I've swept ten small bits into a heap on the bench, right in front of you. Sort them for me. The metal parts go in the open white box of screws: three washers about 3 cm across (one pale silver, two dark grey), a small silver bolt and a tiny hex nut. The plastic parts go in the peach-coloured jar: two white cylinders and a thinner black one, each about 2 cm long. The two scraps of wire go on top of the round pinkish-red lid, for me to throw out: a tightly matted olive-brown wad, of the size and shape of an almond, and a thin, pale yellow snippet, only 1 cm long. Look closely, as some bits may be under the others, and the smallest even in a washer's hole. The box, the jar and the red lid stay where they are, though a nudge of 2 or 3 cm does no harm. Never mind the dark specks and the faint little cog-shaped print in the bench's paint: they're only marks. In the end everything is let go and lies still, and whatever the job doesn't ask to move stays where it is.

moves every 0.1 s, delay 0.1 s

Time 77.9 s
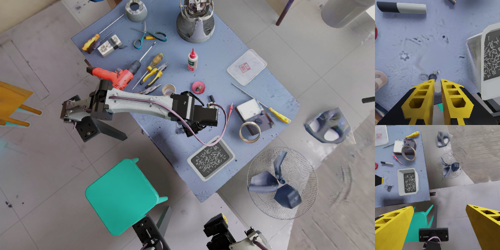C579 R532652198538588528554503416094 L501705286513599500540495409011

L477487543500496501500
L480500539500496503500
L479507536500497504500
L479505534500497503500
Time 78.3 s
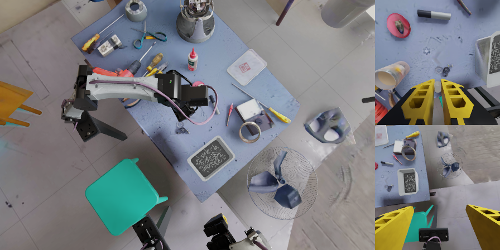C579 R532652198538588528554503416094 L494700299511599502547496412011

L480500532
L481496535500497500500
L481497535500496500500
L482500532499496500500
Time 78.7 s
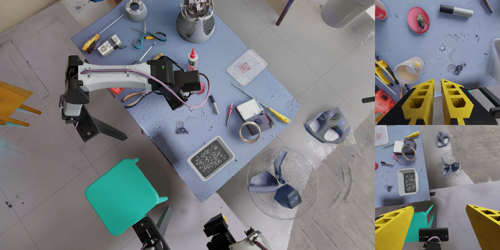C579 R532652198538588528554503416094 L487698310510599503551497414011

L483504528499497501500
L486505523499498501500
L489506518499499501500
L491506514499499501500
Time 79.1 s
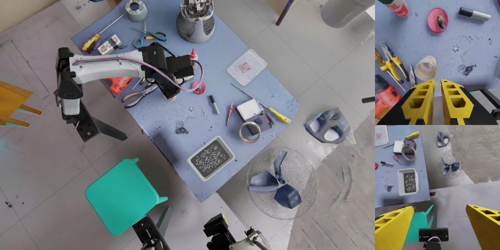C579 R532652198538588528554503416094 L481698319509600504556498417011

L493505510
L495507507498500501500
L496510506498500502500
L496512505498499503500
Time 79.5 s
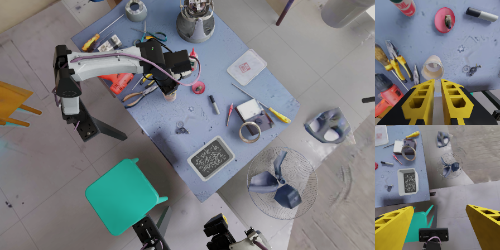C579 R532652198538588528554503416094 L480699321508600504557498418011

L496514505498499503500
L496516504498499504500
L496517504497499504500
L497516503497500504500
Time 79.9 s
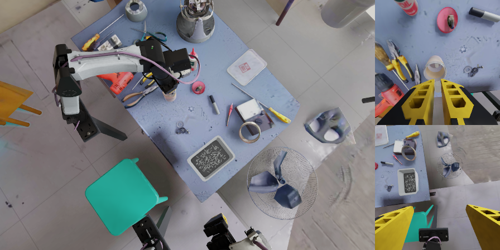C579 R532652198538588528554503416094 L479699322508600504558498418011

L497516502498500504500
L497516501498500504500
L498516500497500504500
L498516500497500504500
L498516500498500504500
L498516500498500504500
L497516500497500504500
L497516500497500504500
L498516500498500504500
L498516500498500504500
L498516500497500504500
L497516500497500504500
L498516500498500504500
L498516500498500504500
L498516500497500504500
L498516500497500504500
L497516500498500504500
L498516500498500504500
L497516500497500504500
L498516500497500504500
L498516500498500504500
L498516500498500504500
L498516500497500504500
L498516500497500504500
L497521500497500505500
L496526500497500507500
L496530500496500508500
L495534500496500509500
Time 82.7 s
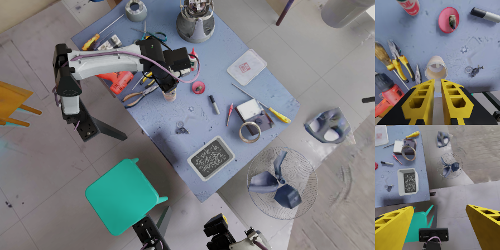C579 R532652198538588528554503416094 L479700323507600503558499419011

R496505510501498502460 L495535500496500510500
R492509521501497504460 L494533500496500509500
R487515532501496506467 L495530500496500508500
R486519539501496508487 L495527500497500507500
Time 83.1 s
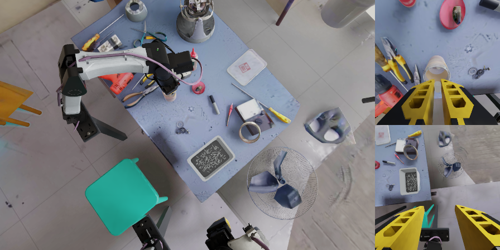C579 R529653203535589530557505418049 L479705323502600502558501419011

R488520537501498508493 L495526500497500507500
R490521536500499508500 L495526500497500507500
R489520537500500508500 L495527500497500507500
R489520537499500508500 L495526500497500507500
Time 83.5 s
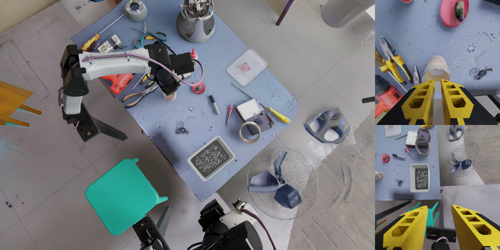C579 R524658215525591533562511422042 L478707323500600502558501419011

R488521538499501508500 L495525500497500507500
R488521538498501507500 L495524500497500507500
R488520537498501507500 L495524500497500507500
R488519538498502506500 L495522500497500506500
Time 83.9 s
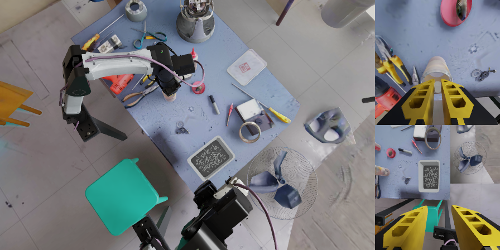C579 R519665228516593532564515425042 L479709323499600501558502419011

R489518538498503505500 L496520500497500506500
R489515539499503504500 L496519500497500505500
R490513540499504503500 L496519500497500505514
R490512541499505503500 L496518500497500505505
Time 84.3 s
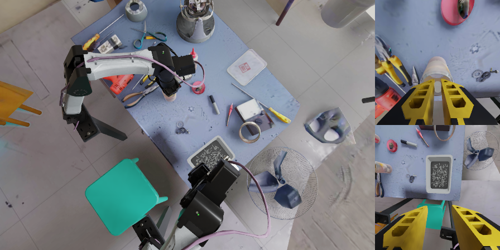C579 R514672240509595529563517424042 L478709323498600501558502419015

R490513540499505503500 L496518500497500505500
R489514540499506502500 L496511500498500503500
R489515539499506502500 L496503500498500501500
R489514540500506502500 L496497500499500499500
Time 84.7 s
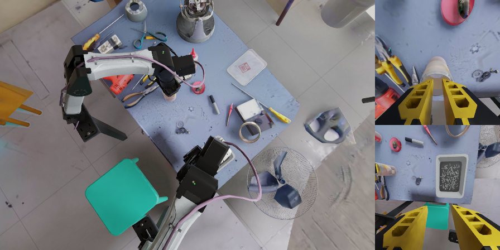C579 R509677252505596527561518423042 L478709323498600501558502419016

R489515540500507501500 L495484501500500496500
R489515541500507501500 L495472501500501493500
R488515540500508501500 L496465501501501491500
R488515541501508501500 L491465503501502491500
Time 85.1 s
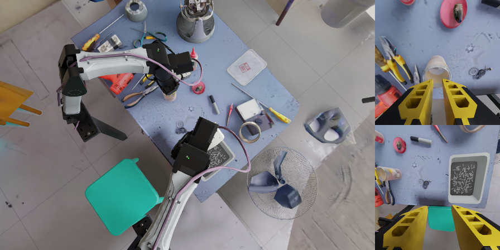C579 R505682265503596526557520421042 L479701323506600503558499418016

R488516540501509501500 L487468504501502492500
R488516540501508500500 L484472504501502493500
R488521538501509500500 L479475506501501494500
R488525536500510501500 L475478508501501495500
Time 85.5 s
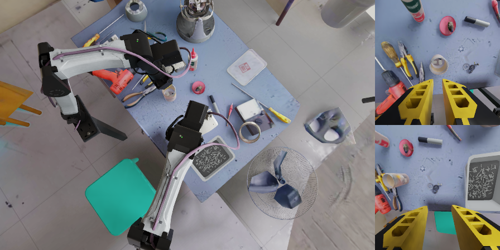C579 R500687278503596527552522418042 L475689324517598507557496418016

R489527533499510501500 L473481509501500496500
R492533523496512501500 L470484511501500496500
R494540512493513502500 L467488511501499497500
R496541504492513502500 L467492511500499498500
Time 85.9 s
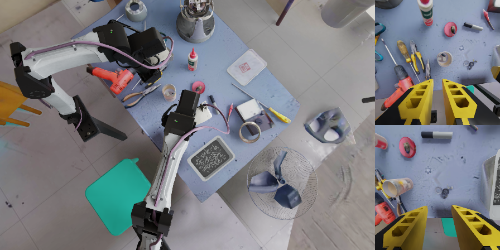C579 R496697286502597524544521413042 L465680328523597510558494419016

R498543499490512502500 L467493513501498497500
R498542495490510501500 L468495512501497498500
R497539492489507501500 L472497510500498498500
R497535491490505500500 L478497508500498498500
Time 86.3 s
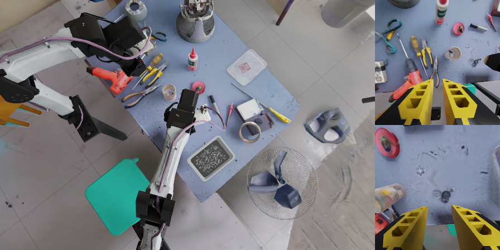C579 R496708286501599517534516407042 L454675332527595515562494422016

R497530491491503500500 L482500507500499499500
R497526491492501499500 L484503505500499499500
R497524491492501499500 L487504504
R498520492493500499500 L492505503
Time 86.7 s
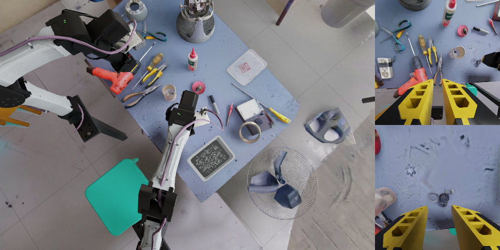C579 R495713285500599513532512406042 L448673335529594518565494424016

R498517493494500499500 L495504503499500500500
R498514493494500499500 L495506503
R498513493494500499500 L493505503499500500500
R498512493494500499500 L493504503
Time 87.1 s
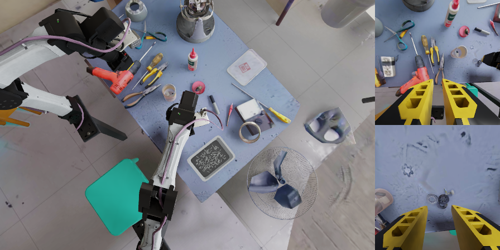C579 R495714285500599512532512406042 L446672336530593519566495425016

R498512493495500499500 L493504502499500499500
R498510493495500499500 L495505502
R498510493495500499500 L498507501
R498510493495500499500 L502507501
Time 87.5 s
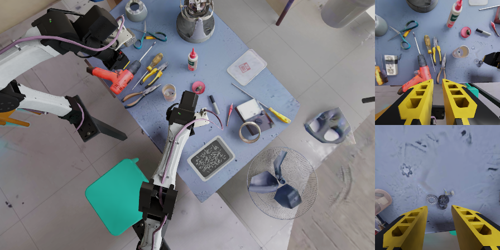C579 R495715285500599512532511406042 L443671337531593521567495426016

R498510493495500499500 L503508500
R498510493495500499500 L503508500
R498509493495500499500 L503508500
R498508494496500499500 L503508500
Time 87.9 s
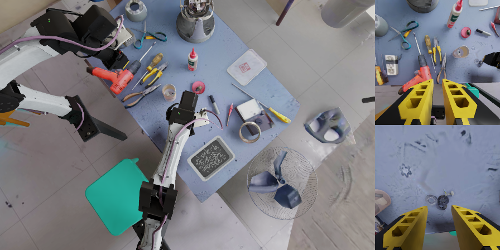C579 R495716285500599511532510406042 L443671337531593521567495426016

R498505495 L503508500
R499502496 L503507500
R500501498 L504505501
L504504501
